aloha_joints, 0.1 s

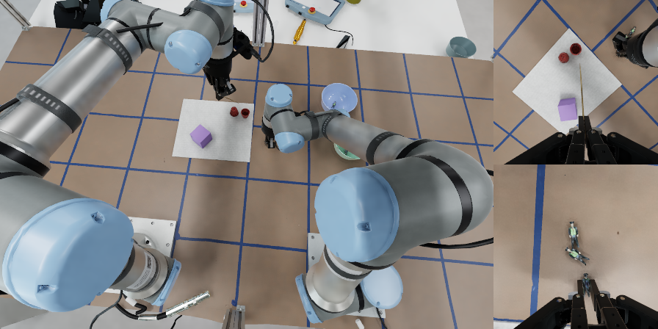R joints 108 -67 112 -136 -90 101, 478 -75 14, -1 0 -100, -99 -13 1, 12. L joints -106 -101 -86 -87 92 28, 503 106 268, -6 6 -100, -70 -72 0, 2. Camera 60 -9 883, 33 2 -94, 8 -100 1
[-1.845, -1.767, -1.498, -1.511, 1.612, 0.497, 0.02, 1.887, -1.162, 1.955, -2.373, -1.575, 1.758, 0.14]

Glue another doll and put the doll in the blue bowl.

[-1.845, -1.767, -1.498, -1.511, 1.612, 0.497, 0.00, 1.888, -1.200, 1.938, -2.321, -1.575, 1.757, 0.00]
